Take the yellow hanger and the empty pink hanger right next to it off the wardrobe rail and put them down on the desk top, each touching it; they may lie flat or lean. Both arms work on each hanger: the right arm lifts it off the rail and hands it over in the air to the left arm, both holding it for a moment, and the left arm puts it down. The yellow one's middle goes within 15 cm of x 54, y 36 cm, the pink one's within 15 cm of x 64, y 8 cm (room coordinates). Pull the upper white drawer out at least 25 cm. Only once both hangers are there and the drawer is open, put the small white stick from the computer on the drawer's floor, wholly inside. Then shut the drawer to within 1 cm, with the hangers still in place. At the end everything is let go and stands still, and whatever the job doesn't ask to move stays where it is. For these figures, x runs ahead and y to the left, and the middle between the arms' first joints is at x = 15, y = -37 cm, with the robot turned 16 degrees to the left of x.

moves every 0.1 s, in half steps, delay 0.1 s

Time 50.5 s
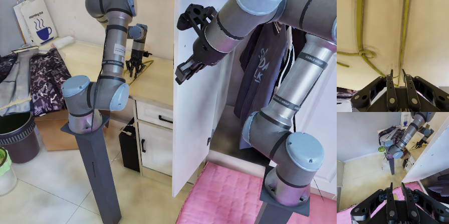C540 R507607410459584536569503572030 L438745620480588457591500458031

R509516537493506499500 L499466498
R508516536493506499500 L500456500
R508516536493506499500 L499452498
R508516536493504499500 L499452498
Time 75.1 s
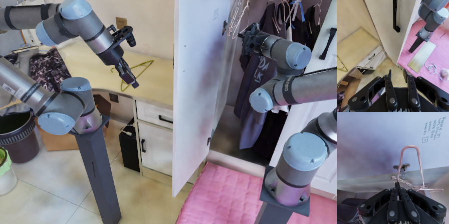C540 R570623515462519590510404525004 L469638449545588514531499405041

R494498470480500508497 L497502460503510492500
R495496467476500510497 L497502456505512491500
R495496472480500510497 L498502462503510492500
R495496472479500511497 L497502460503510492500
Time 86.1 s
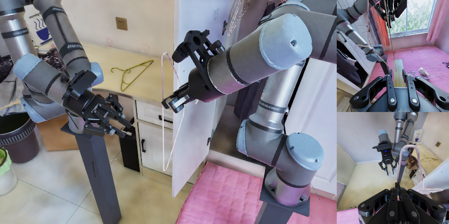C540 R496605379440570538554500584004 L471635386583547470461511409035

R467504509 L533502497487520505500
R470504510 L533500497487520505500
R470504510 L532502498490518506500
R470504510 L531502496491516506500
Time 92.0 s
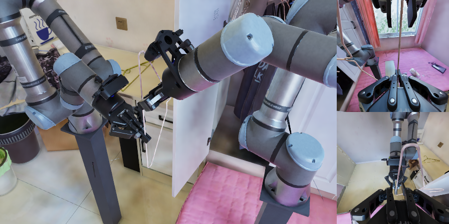C540 R483606383441571538554500584030 L485639382574547452446500416005

hold
R507494497 L489500505
R512488493 L478500509
R512488493 L476500510
R515484490 L468498513
R519480488 L465498514
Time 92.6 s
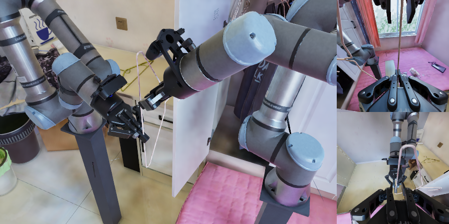C540 R484605382441571538554500584030 L483640383574547452446500416005

R516484491 L468498513
R520482490 L464498512499498498496
R521482489 L462498513501496497496
R518484491 L468498511
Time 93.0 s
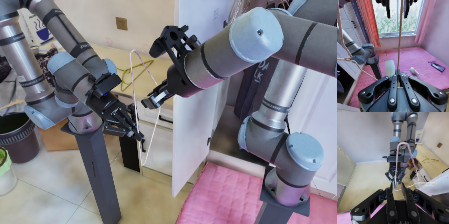C540 R486603381441571538554500584030 L479640384574547453446500416005

R521484489 L466496512503494497496
R523486488 L461496511505490496496
R521488489 L467496509506490498496
R525490488 L464494508510482494496
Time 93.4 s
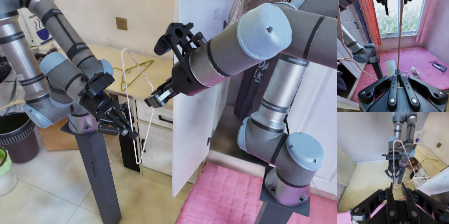C540 R489601380441571538554500584030 L475640386576547455448502414005

R527490487 L463494504514476492496
R521492489 L470492501512478493496
R523492488 L468492502513476490496
R523492488 L468490502515474490496
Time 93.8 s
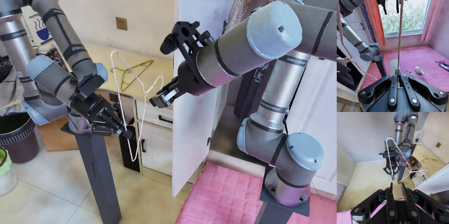C540 R492600378441571538554500584030 L471639387581547465457508410005

R522492491 L470492501513476490496
R520488492 L470490501513476490496
R519486492 L471492499513476490496
R517486493 L474492500513478490496
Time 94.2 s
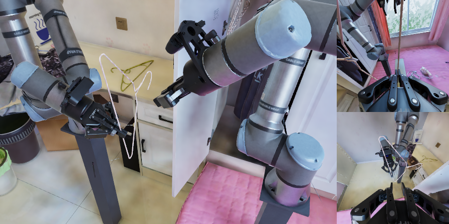C540 R494599377441571538554500584030 L467639387586546477467515407005

R515486494 L476492499511480491496
R515482494 L474484500510482494496
R513476495 L472476501510482494496
R511480495 L478478500507486495496
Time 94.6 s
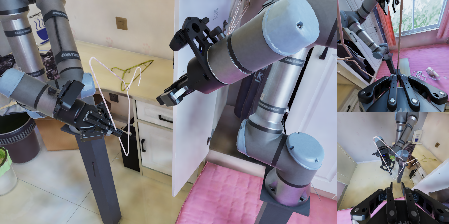C540 R496597377441571538554500584030 L465638387589544486474521406005

R509476496 L478470500505490496496
R509474496 L481466501503496497496
R507478497 L485468500
R506484498 L489474500
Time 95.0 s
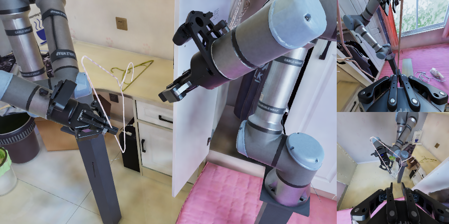C540 R497594376440571538554500584030 L462635387590543491479524405005

R504490498 L494482500
R504494498 L496488500
R502498499 L497492499
L497494499
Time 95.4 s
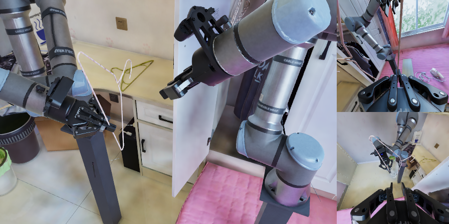C540 R497592376440571538554500584030 L461633387590543491479524405005

L500496500
hold
hold
hold
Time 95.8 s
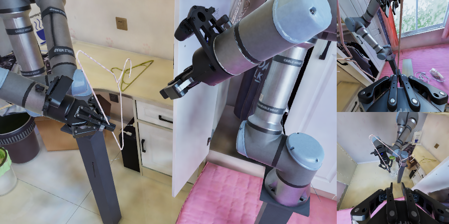C540 R497592376441571538554500584030 L461633387590543491479524405005

L505500507498496501496
L521504526497490503496
L543508558495480504496
L568512598492468507496
L588520641489456509496
L599526684485442510496
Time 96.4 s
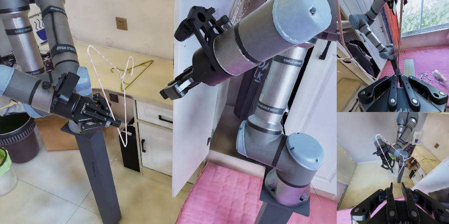C540 R497592376441571538554500584030 L467633395590544498488521403005

L599534723481430512496
L590542755477420512496
L564536705482436509496
L546544721480430508496
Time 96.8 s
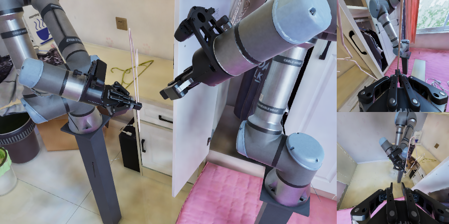C540 R497592376441571538554500584030 L478636418586548517511514402005

L526552735477424507496
L505564761474412506496
L496554709478428505496
L474562713477424503496
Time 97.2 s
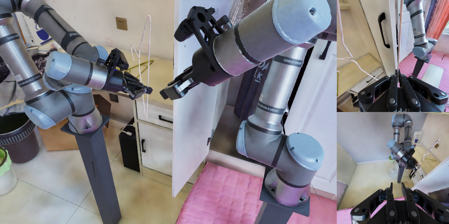C540 R497592376441571538554500584030 L483641446576553537541506409005

L452570712475420502496
L431580718474412500496
L412588715471406499496
L398590697472406496496
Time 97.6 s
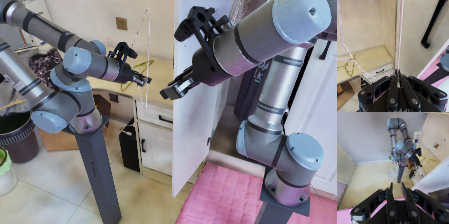C540 R497592376441571538554500584030 L478649472560558555569497427005

L392590671474410495496
L393584641476418495496
L402576611481428495496
L417564583485442495496
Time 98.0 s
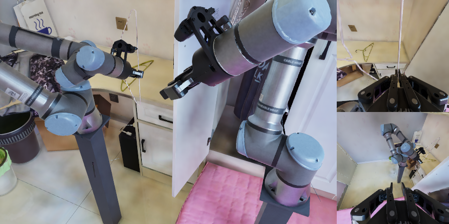C540 R497592376441571538554500584030 L465660495536565567592489462005

L439548557490458496496
L460532535493472499496
L476520521496484500496
L487512510498492501496
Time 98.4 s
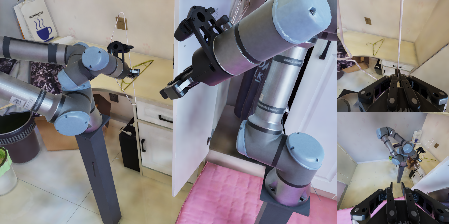C540 R497592376441571538554500584030 L458665502525567570597486479005

L493508505
L496506502
L498506501
L498504501
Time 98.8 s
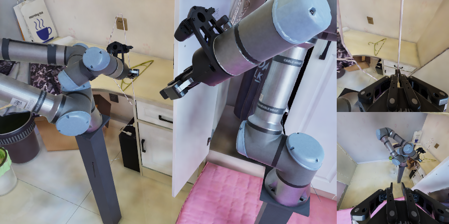C540 R497592376441571538554500584030 L457666503524567570597486480005

hold
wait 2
L502498499
L510496503498500505496
L520492507494500511496
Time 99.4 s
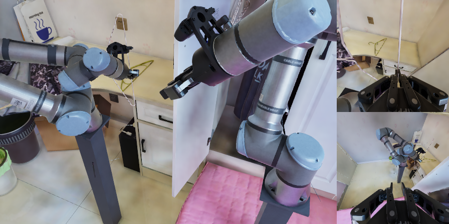C540 R497592376441571538554500584030 L457666503524568570597486480005

L536486514490502519496
L550482523487502527496
L567482533482504535496
L583484546478504541496
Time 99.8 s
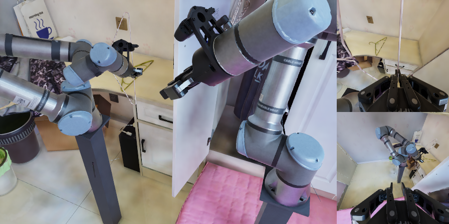C540 R497592376441571538554500584030 L461665504519571567598493480005

L599490559471506546496
L615500576466506550496
L627512595458506551496
L634530616452506552496
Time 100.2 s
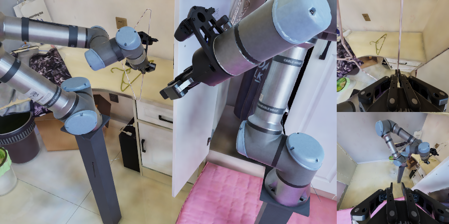C540 R497592376441571538554500584030 L472664511506581559597509478005

L637550636447506550496
L635572657441506546496
L629596674435506542496
L618620690431506537496
